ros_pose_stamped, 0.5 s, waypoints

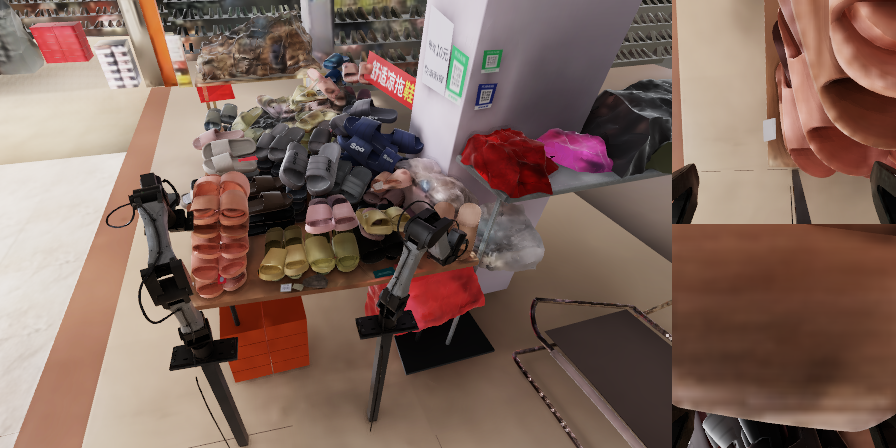R 332 -601 88, 95 -6 -31, -30 9 -95, 98. L 272 360 324, 50 3 -87, 1 -100 -3, 98. Camera -690 -4 1072, 76 -14 -64, -18 -98 0
right_pose: {position: {x: 0.3319, y: -0.6014, z: 0.0884}, orientation: {x: -0.531, y: 0.610, z: -0.414, w: 0.418}}
right_gripper: {position: 0.0977}
left_pose: {position: {x: 0.2721, y: 0.3603, z: 0.3235}, orientation: {x: -0.966, y: 0.000, z: -0.258, w: 0.015}}
left_gripper: {position: 0.0982}

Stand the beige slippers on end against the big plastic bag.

right_pose: {position: {x: 0.3091, y: -0.6005, z: 0.0949}, orientation: {x: -0.530, y: 0.611, z: -0.419, w: 0.412}}
right_gripper: {position: 0.0982}
left_pose: {position: {x: 0.2557, y: 0.3107, z: 0.3245}, orientation: {x: -0.952, y: 0.080, z: -0.292, w: 0.040}}
left_gripper: {position: 0.0880}
